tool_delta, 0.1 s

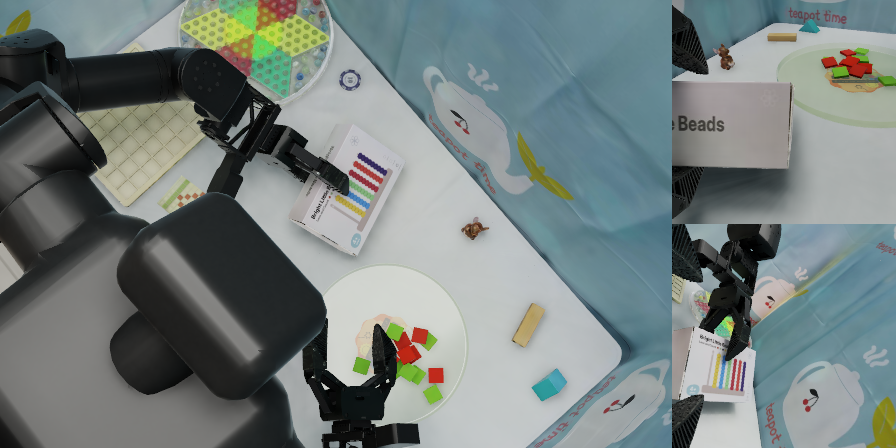R 21 1264 64, -1 13 99, 81 59 -7, 95. L 4 1398 273, 68 62 -40, -55 79 28, 70. Camera 1465, 0 99 15, 100 0 0

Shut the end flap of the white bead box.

R500500500500500500499 L494503476501500500505
